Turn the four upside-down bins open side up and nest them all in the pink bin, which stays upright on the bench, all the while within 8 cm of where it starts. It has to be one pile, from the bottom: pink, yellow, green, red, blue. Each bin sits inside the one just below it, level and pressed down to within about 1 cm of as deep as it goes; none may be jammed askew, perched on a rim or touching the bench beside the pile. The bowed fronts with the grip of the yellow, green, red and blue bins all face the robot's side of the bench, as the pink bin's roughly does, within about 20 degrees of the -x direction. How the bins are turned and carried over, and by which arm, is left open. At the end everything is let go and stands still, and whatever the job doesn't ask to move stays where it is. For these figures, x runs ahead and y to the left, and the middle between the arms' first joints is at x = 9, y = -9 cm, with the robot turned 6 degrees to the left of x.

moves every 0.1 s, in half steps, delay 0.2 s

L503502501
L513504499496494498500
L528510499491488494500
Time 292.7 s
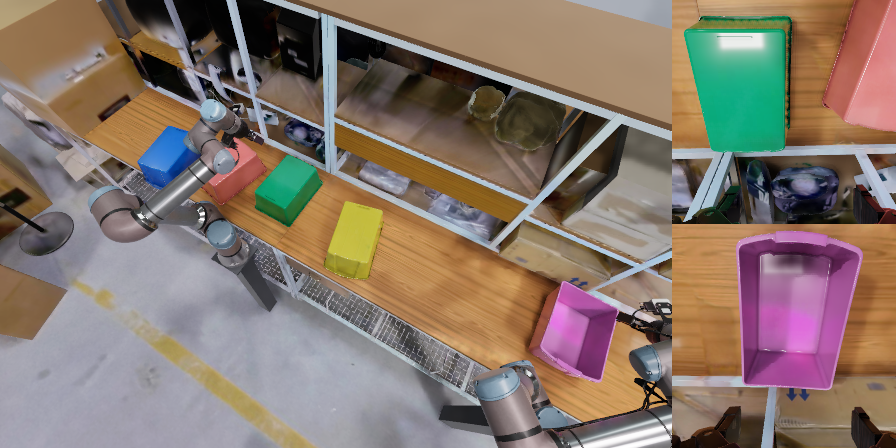C561 R738771306523589540414499551087 L412767502523588542415497553088

L547518499487480491500
L566524496483474487500
L584532495478466483500
L601538491474458481500
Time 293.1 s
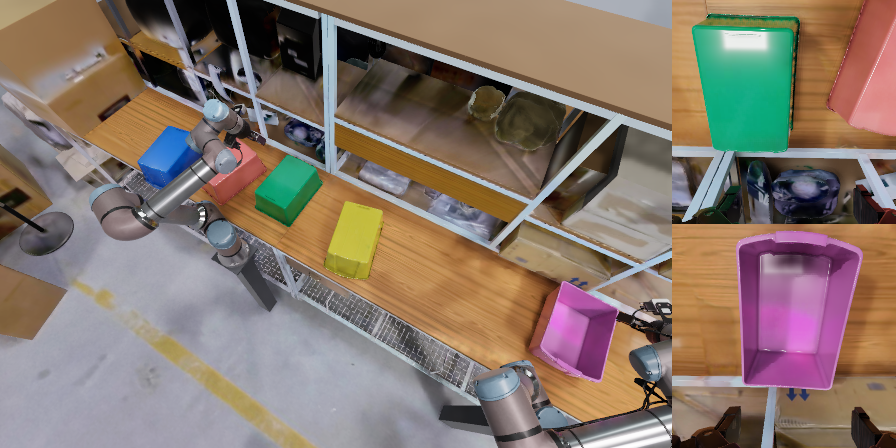C561 R738771306523589540414499551087 L414769502523589540413500549088

L612544486469452481500
L620550481468448482500
L628554474466444484500
L630558470466442484500
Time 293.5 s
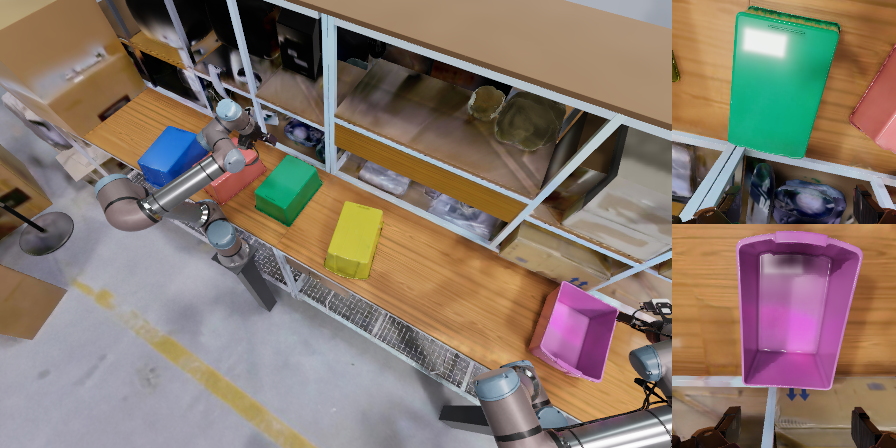C561 R738771306523589540414499551087 L426773501523591535406511533088

L630560463465440486500
L626560461466440488500
L621560455469442491500
L612556456471446492500
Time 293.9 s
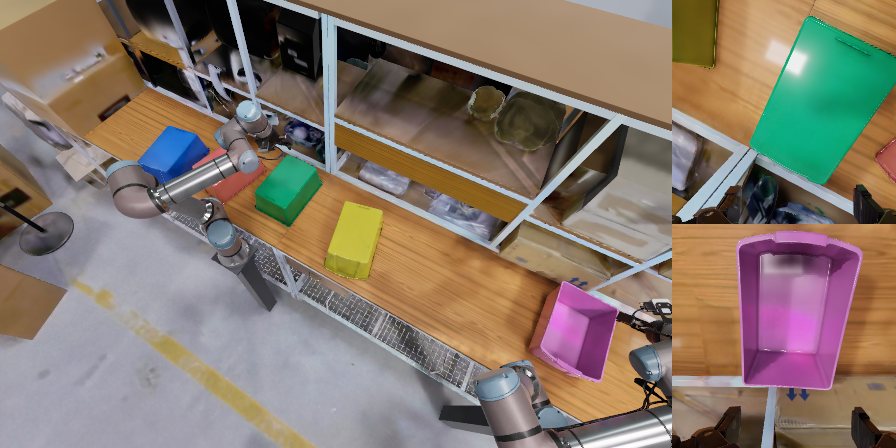C561 R738771306523589540414499551087 L443781497522594526402521504088

L600552456475450494500
L586546460479456497500
L569538466483464496500
L550526474487474499500
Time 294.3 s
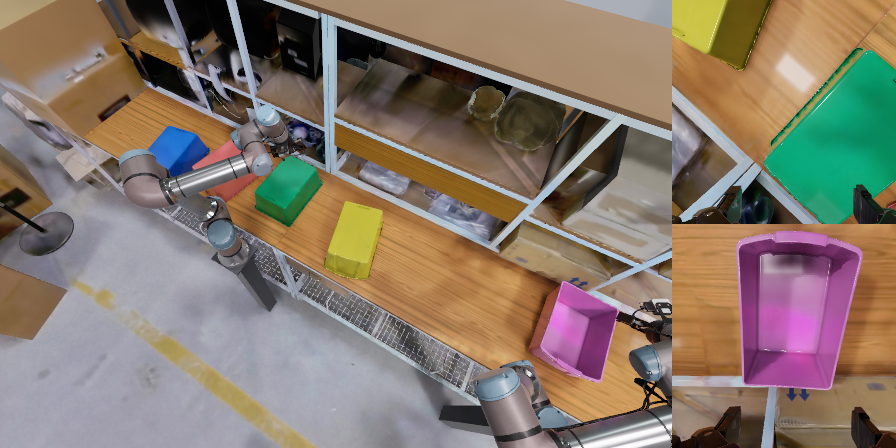C561 R738771306523589540414499551087 L456788492519596519405523480088

L532516483492484498500
L520508490494490499500
L511502495
L508500497
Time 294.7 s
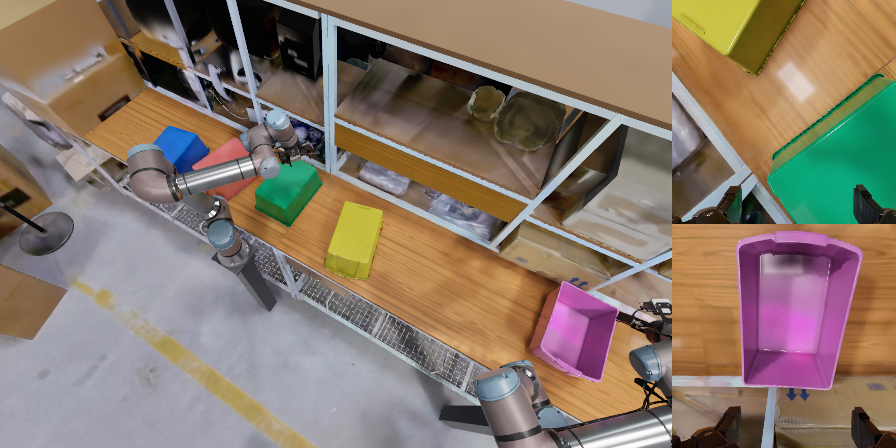C561 R738771306523589540414499551087 L461792489518597516408522469088

L504498500
hold
hold
L503500498
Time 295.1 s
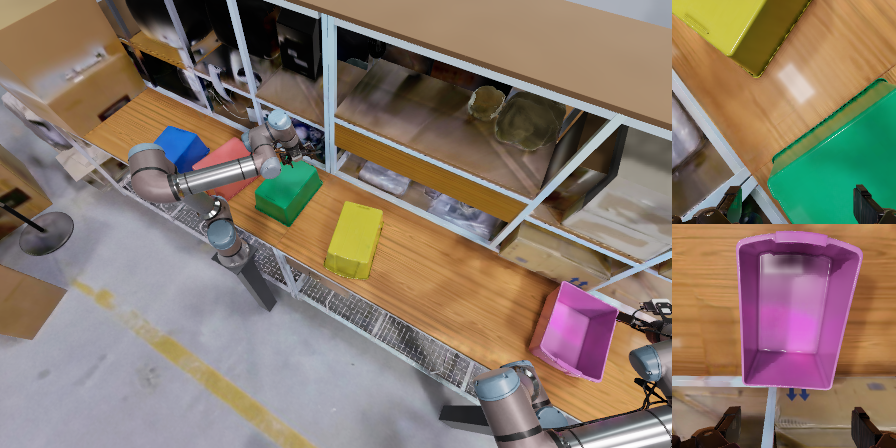C561 R738771306523589540414499551087 L462792489518597516408522468088

L512506493498494501500
L524516485496488500500
L539526476491478501500
L553536464488468500500
L566546454484460501500
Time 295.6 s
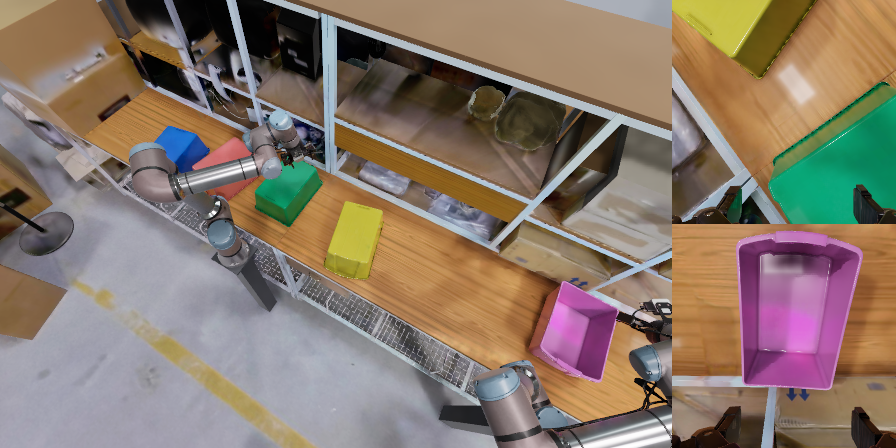C561 R738771306523589540414499551087 L463792488518597515409522465088

L578556444482452502500
L586564434481446503500
L591572424480440506500
L593578415481436507500
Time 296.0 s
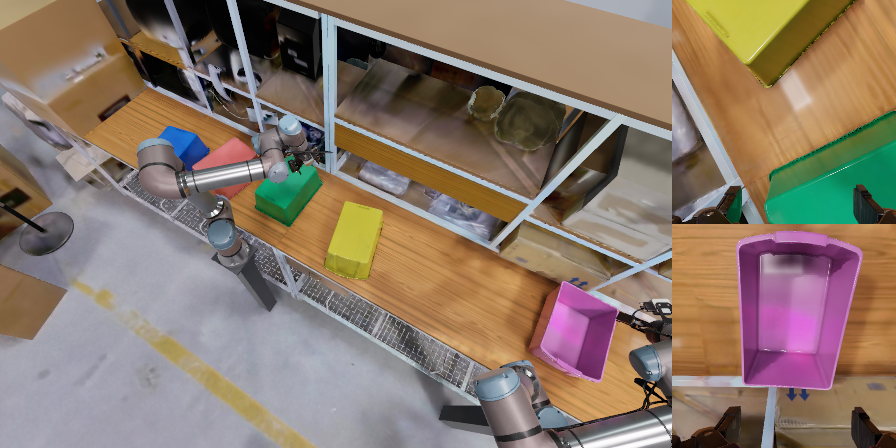C561 R738771306523589540414499551087 L472798482515598511417519448088

L592580409481434507500
L589582404482434509500
L583582403483434511500
L577580404486436511500
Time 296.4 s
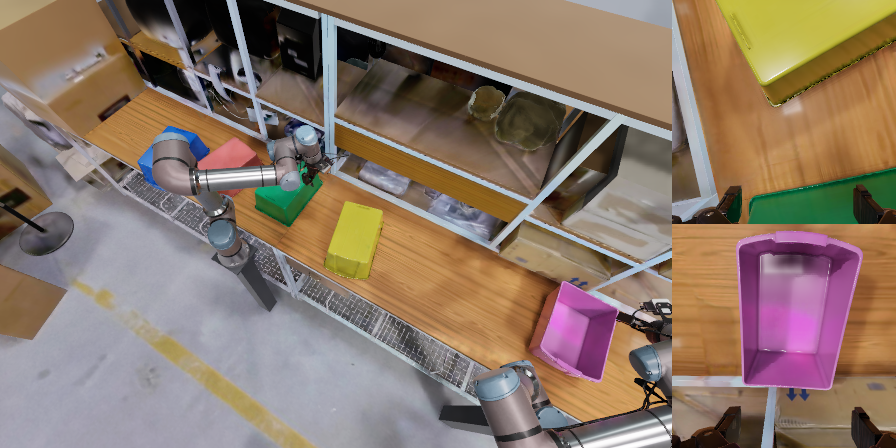C561 R738771306523589540414499551087 L482806473510599507431512429088

L567576408489440512500
L559570413490446511500
L549562424492454510500
L539550438494462509500
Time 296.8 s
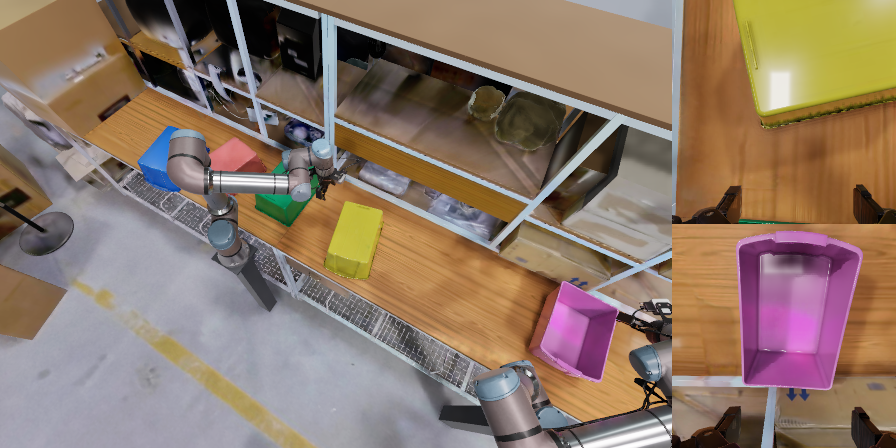C561 R738771306523589540414499551087 L493817461504600502455504411088

L526536455497472507500
L515524472498482504500
L508514483499490503500
L504508491
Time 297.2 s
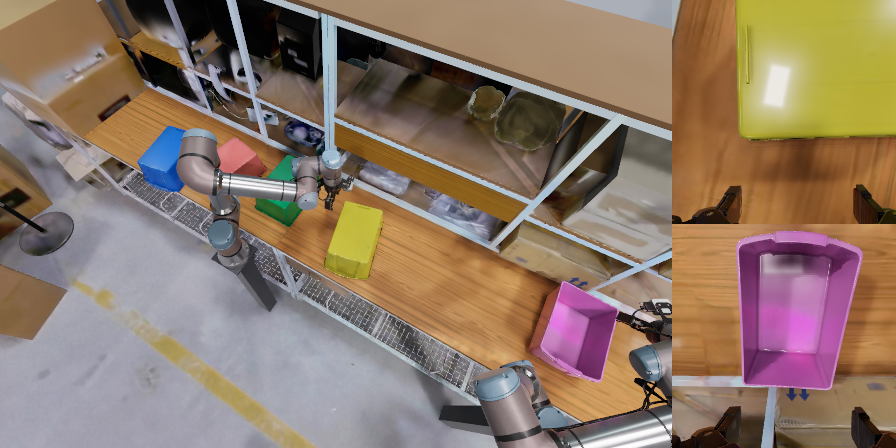C561 R738771306523589540414499551087 L497823453500600500469500405088

L501504494
hold
hold
hold
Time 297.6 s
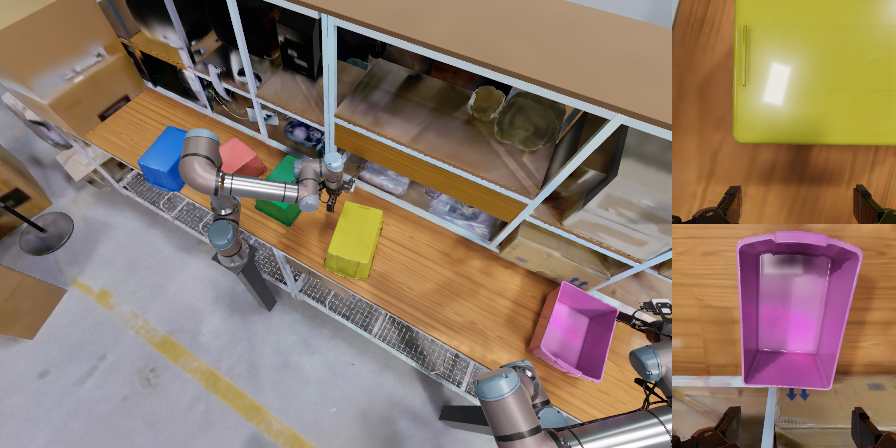C561 R738771306523589540414499551087 L498824452500600500471500404088

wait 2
L500512500
L501524497
L500536496
L500544493
L500548493
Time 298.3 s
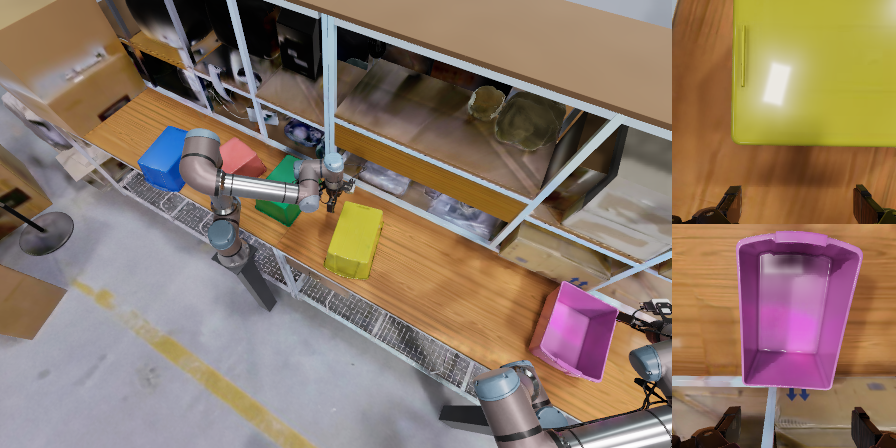C561 R738771306523589540414499551087 L498825452500600500471500404088

L500548493
L500550493
L500550496
L499550498
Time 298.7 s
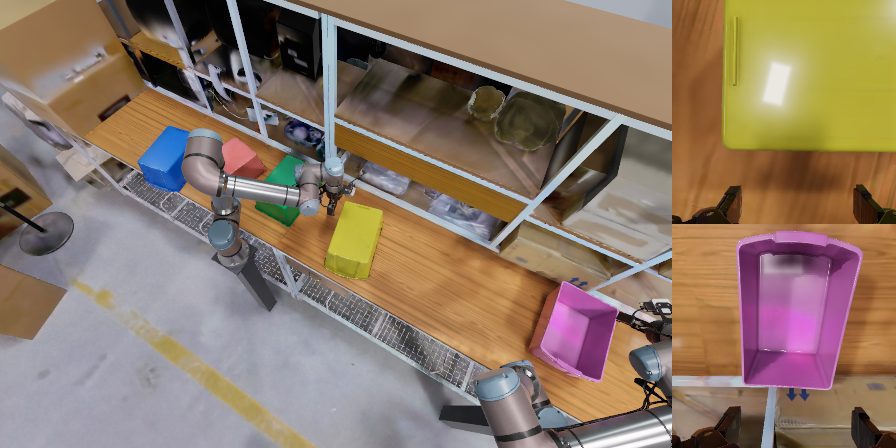C561 R738771306523589540414499551087 L498831451500600500471500404088

L499552498
L498552501
L498552501
L498544501
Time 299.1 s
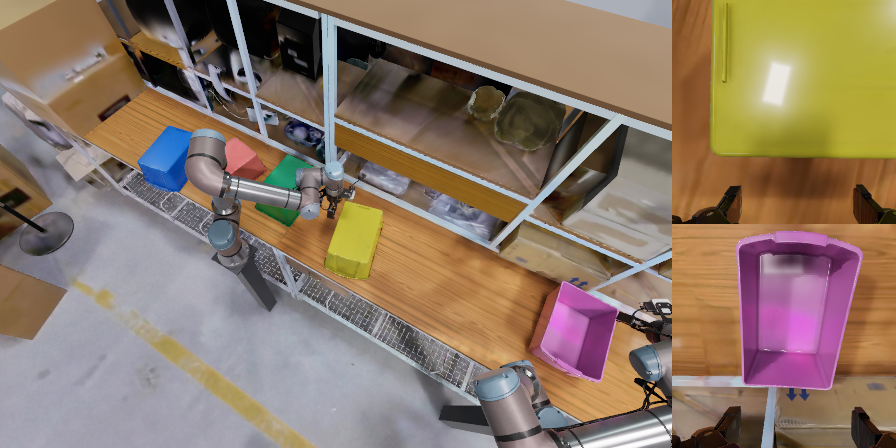C561 R738771306523589540414499551087 L498836451500600500471500404088

L510532496
L522522493
L531516490
L530508491
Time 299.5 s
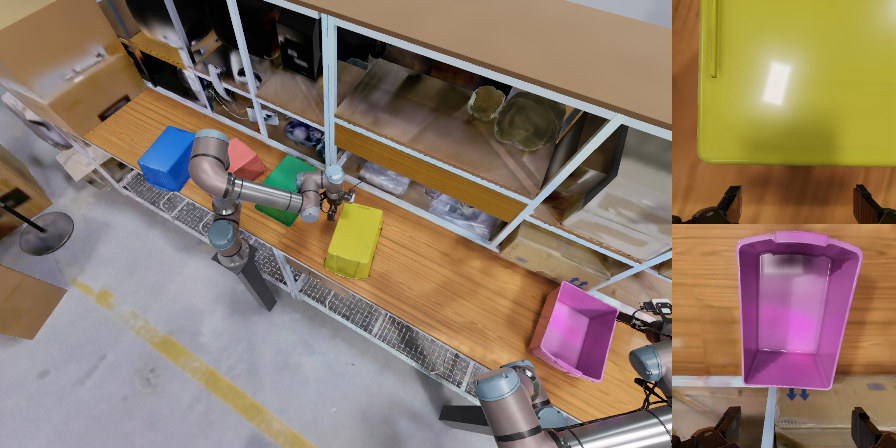C561 R738771306523589540414499551087 L498841451500600500471500404088

L535504492500506500500
L537502495500510500500
L544500498500514500500
L547500499500516500500
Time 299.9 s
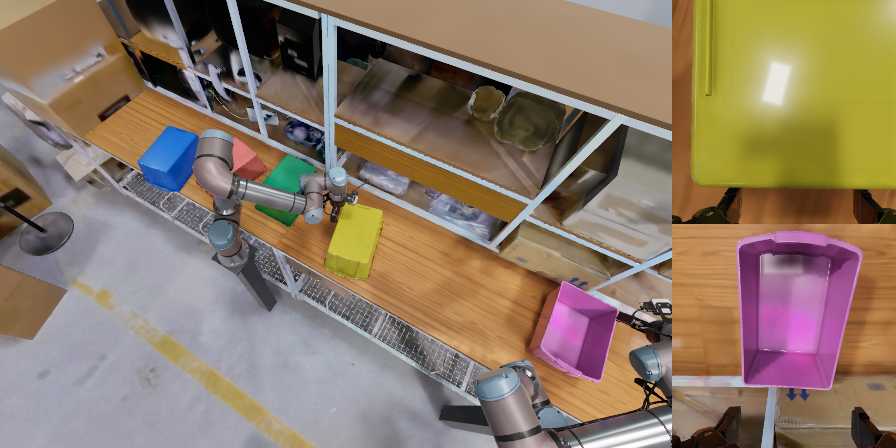C561 R738771306523589540414499551087 L502842449500600500470500405088

L548500501500516500500
L549500500500516500500
L539500502500514500500
L539500499500514500500
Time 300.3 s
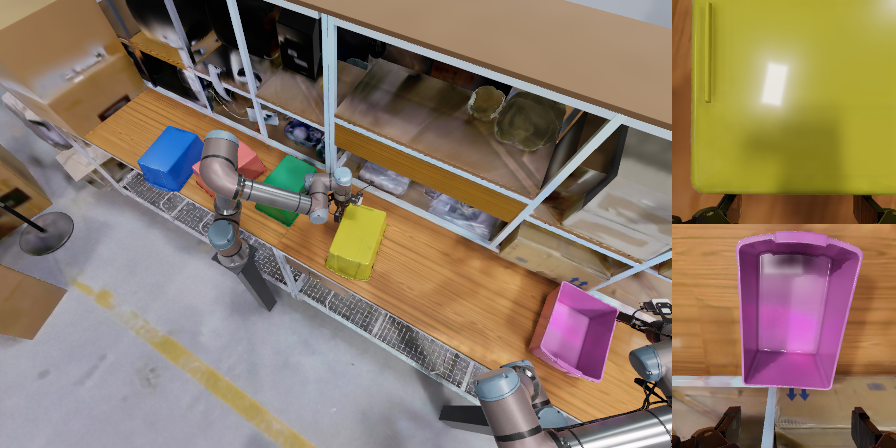C561 R738771306523589540414499551087 L508842449500600500464500407088

L541500498500514500500
L545500496500516500500
L546500495500516500500
L549500495500516500500
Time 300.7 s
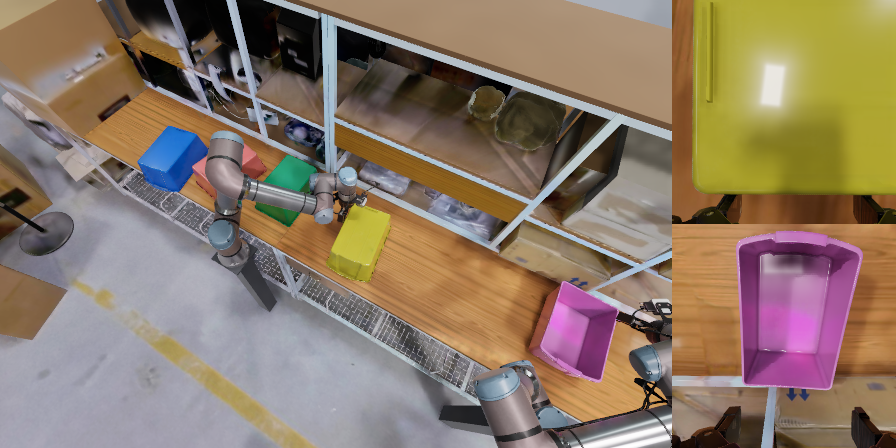C561 R738771306523589540414499551087 L512842449499600500459500409088

L549500495500516500500
L540500496499514498500
L539500494499514498500
L541500493499514498500
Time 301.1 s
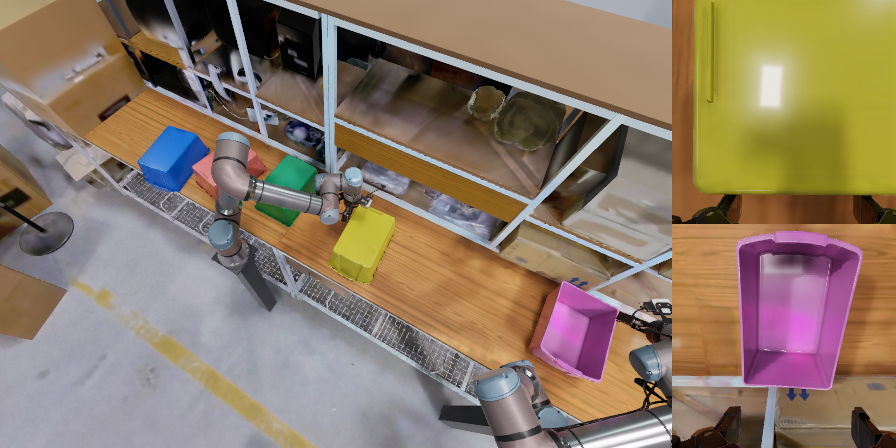C561 R738771306523589540414499551087 L518843449499600500452500412088

L541500491500514500500
L546500490500516500500
L547500489500516500500
L547500489500518500500
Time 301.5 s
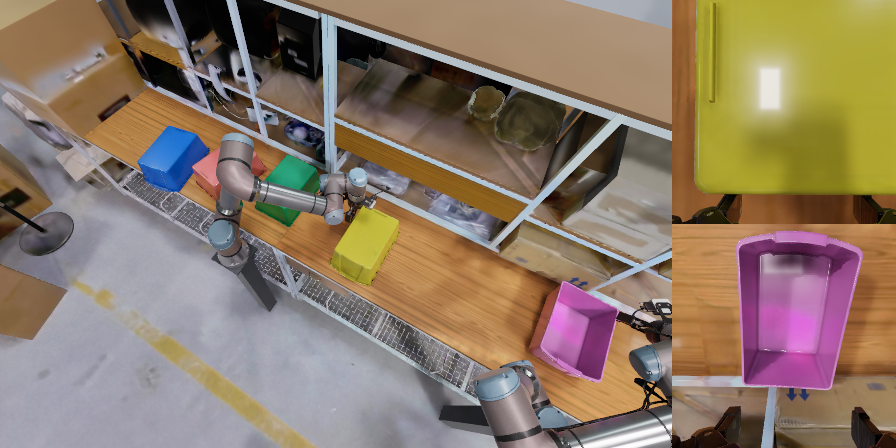C561 R738771306523589540414499551087 L522843448500600500448500415088

L540500492500514500500
L539500490500514500500
L539500490500514500500
L542500488500514500500
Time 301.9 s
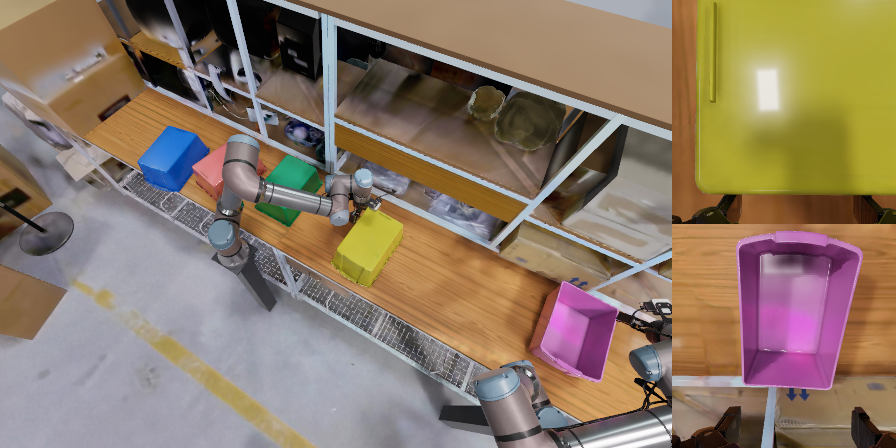C561 R738771306523589540414499551087 L528843447500600500442500418088

L545500486500516500500
L547500485500516500500
L547500485500516500500
L536500487500514500500
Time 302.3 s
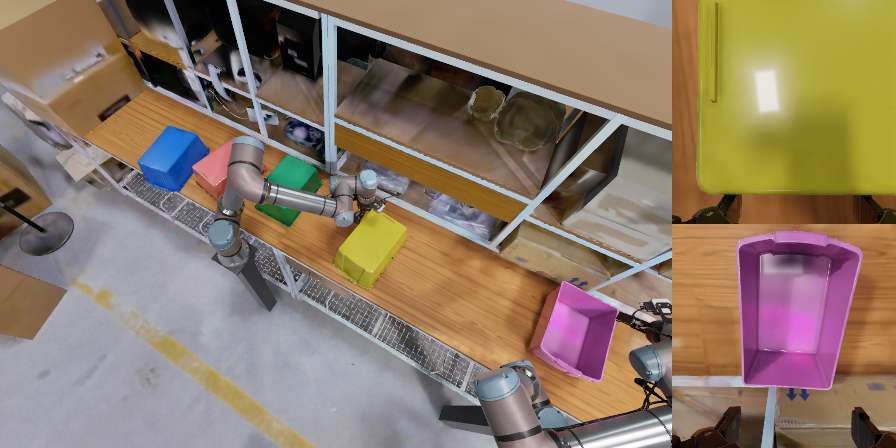C561 R738771306523589540414499551087 L533843445500600500437500422088

L536500487500514500500
L535500485500514500500
L539500483500514500500
L542500481500516500500
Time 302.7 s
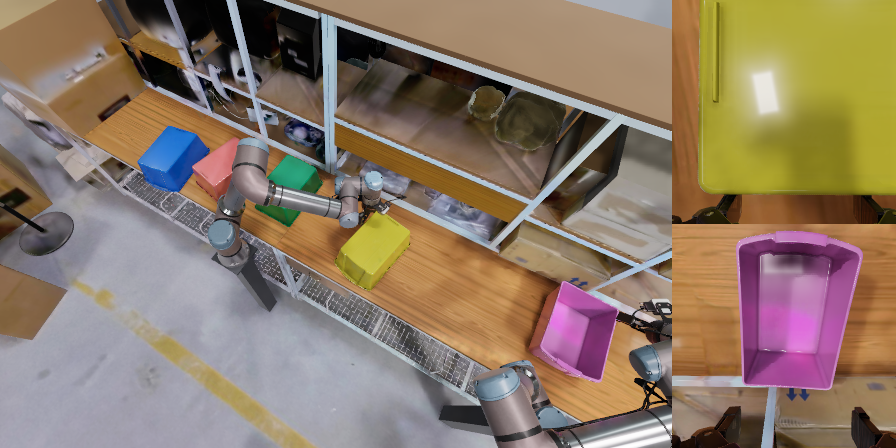C561 R738771306523589540414499551087 L538843443500600500432500426088

L544500480500516500500
L546500478500516500500
L537500484500514500500
L536500482500514500500
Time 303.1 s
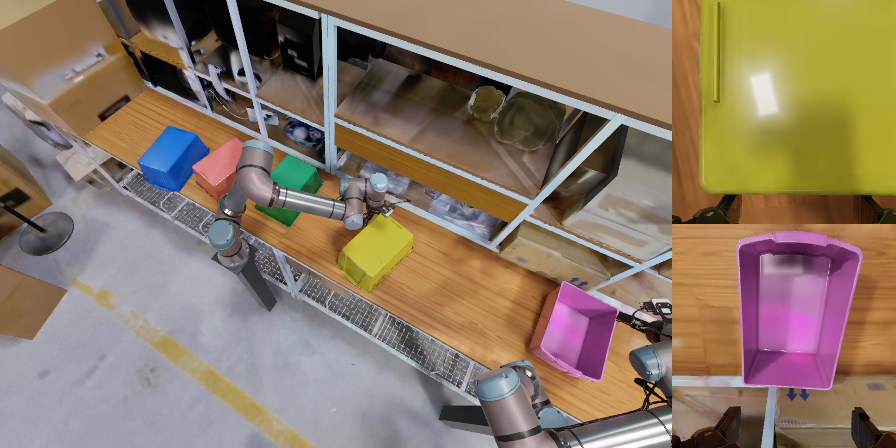C561 R738771306523589540414499551087 L542843441500600500428500430088

L536500482500514500500
L538500478500516500500
L540500477500516500500
L542500476500516500500
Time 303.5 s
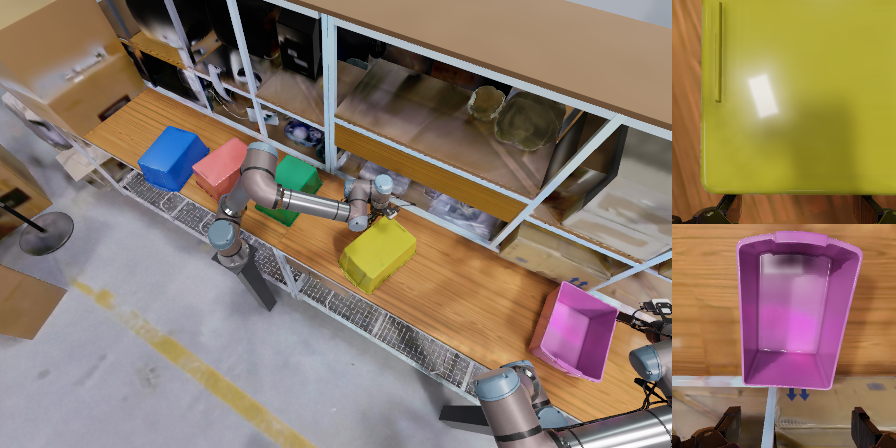C561 R738771306523589540414499551087 L547843439500600500424500435088

L543500475500516500500
L534500479500512500500
L525494484500510500500
L516490488
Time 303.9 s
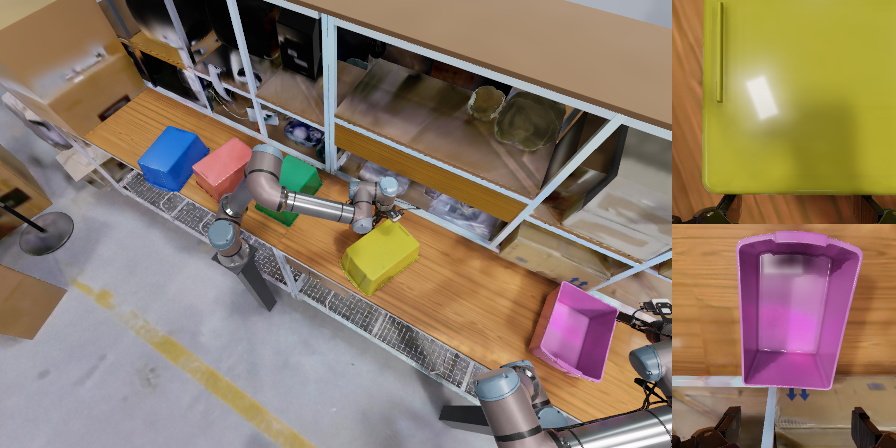C561 R738771306523589540414499551087 L552843437500600500420500440088

L508478495
L502470499
L498462504
L495454508
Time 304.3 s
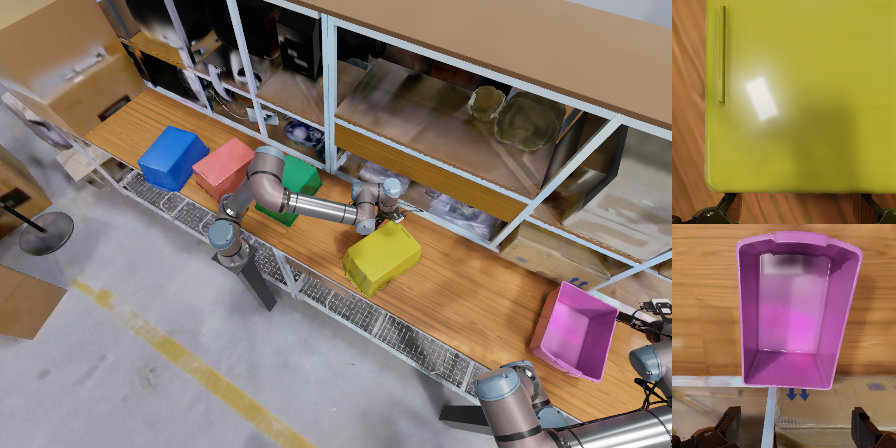C561 R738771306523589540414499551087 L554841435499600500418500442088

L495448510
L493448511
L493448511
L493448511
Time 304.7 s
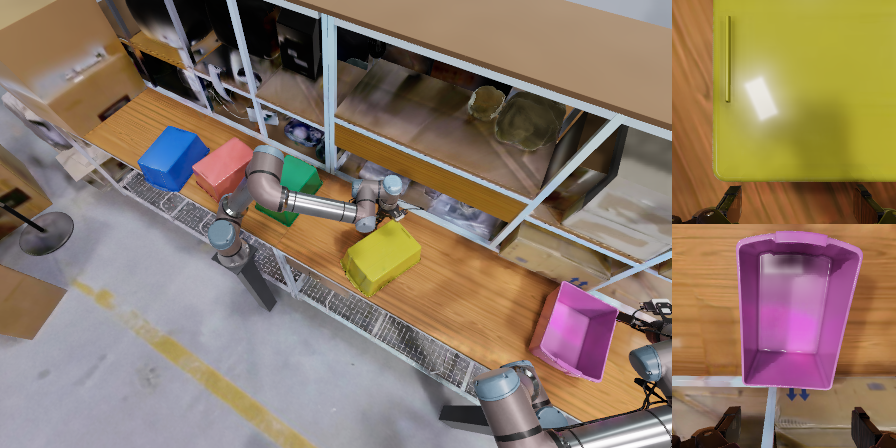C561 R738771306523589540414499551087 L554837435499600500418500443088

L495460510
L497472507
L499482506
L499488503
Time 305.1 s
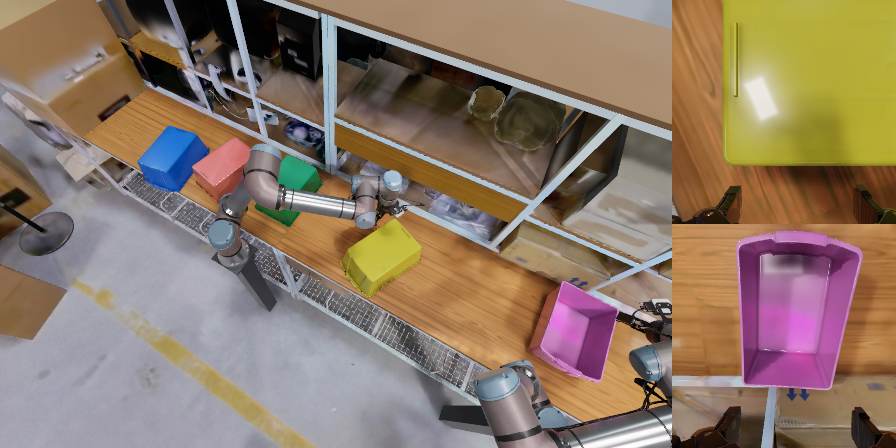C561 R738771306523589540414499551087 L553832437499600500418500443088

L499494503
hold
hold
hold
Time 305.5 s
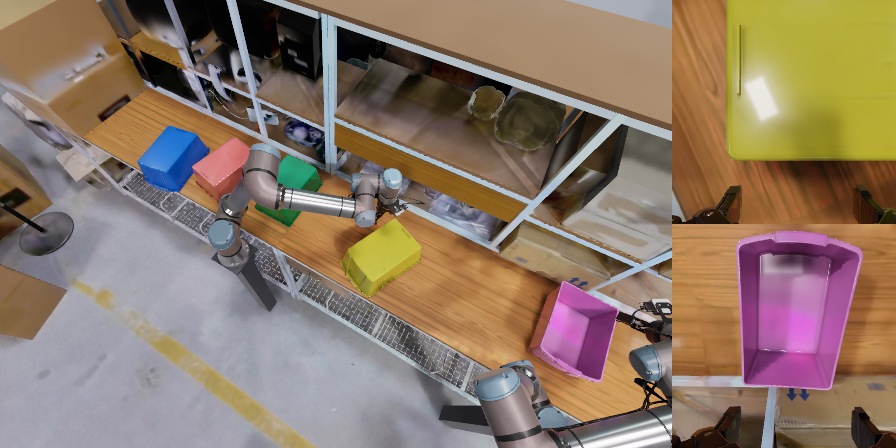C561 R738771306523589540414499551087 L553830437499600500418500443088

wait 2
L502502499
L508502497500508500500
L517498494502518499500
L531496490502530496500
L545494486504544495500
L558492483507556496500
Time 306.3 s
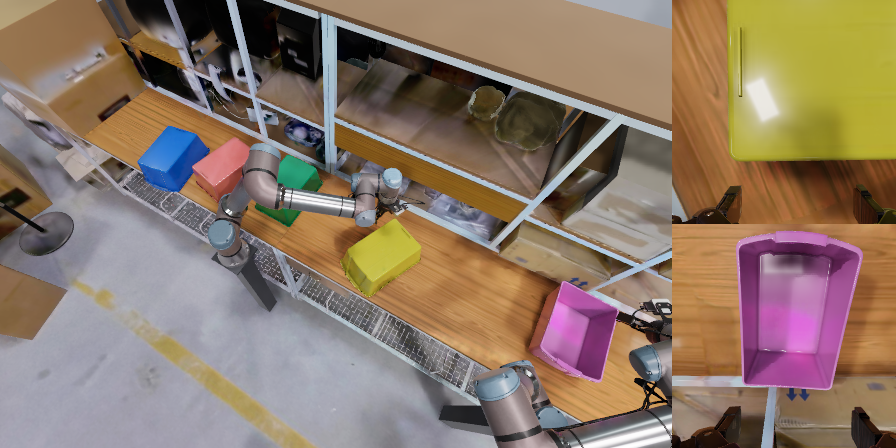C561 R738771306523589540414499551087 L553829437500600500416500445088

L568490481508566495500
L575488477508576495500
L582488472511584495500
L587486469511590495500
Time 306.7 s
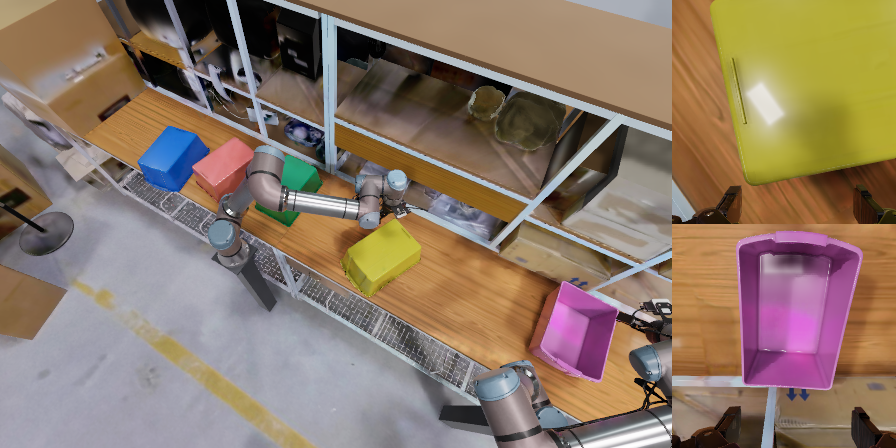C561 R738771306523589540414499551087 L560828435503600502407503464088

L590486467514594496500
L591486464514596496500
L590488462517598497500
L587488462517598497500
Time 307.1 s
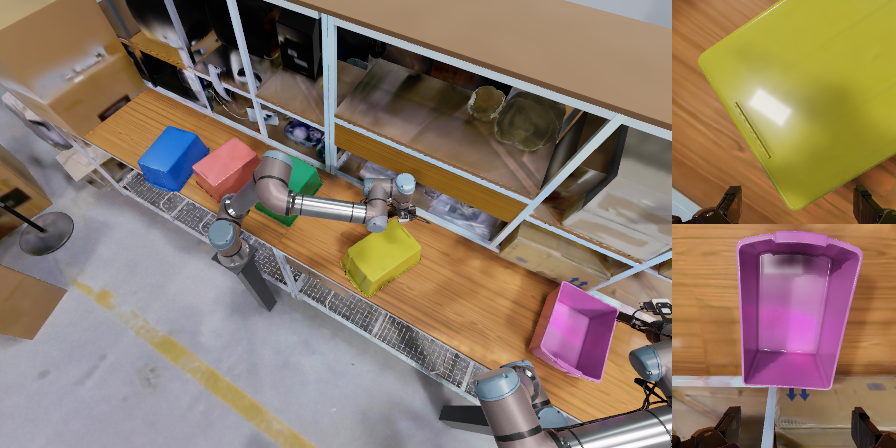C561 R738771306523589540414499551087 L570826432506600505400506500088

L584490461518596498500
L580490462518592498500
L574492463518586498500
L565492464516580499500
